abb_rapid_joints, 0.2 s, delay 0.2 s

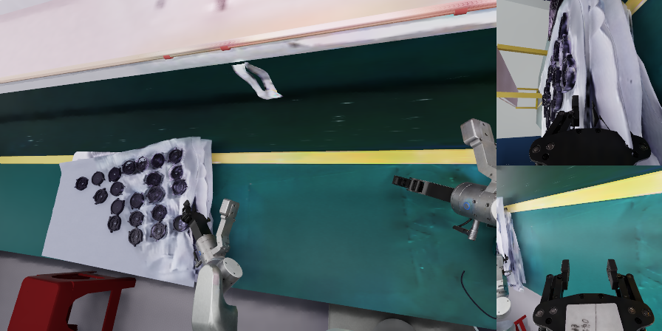R joints 39 46 -40 -128 148 19 -70, 378 -27 193, 38 59 -71, 0 -77 -64, 46. L joints 43 24 -22 -122 37 37 3, 319 552 105, 72 66 -22, 0 -32 -95, 14. Camera 157 -7 945, 30 40 -87, 14 -91 -38
T_ROB_R: MoveAbsJ [39.4,45.8,-39.8,-127.6,147.6,19.5,-70.3], vmax, fine, tool0;
T_ROB_R: g_MoveTo 46.4;
T_ROB_L: MoveAbsJ [42.7,24.4,-22.4,-121.6,36.5,36.8,2.8], vmax, fine, tool0;
T_ROB_L: g_MoveTo 14.5;

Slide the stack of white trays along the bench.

T_ROB_R: g_MoveTo 45.6;
T_ROB_L: MoveAbsJ [42.8,23.6,-19.3,-124.2,37.7,39.3,2.6], vmax, fine, tool0;
T_ROB_L: g_MoveTo 0.0;
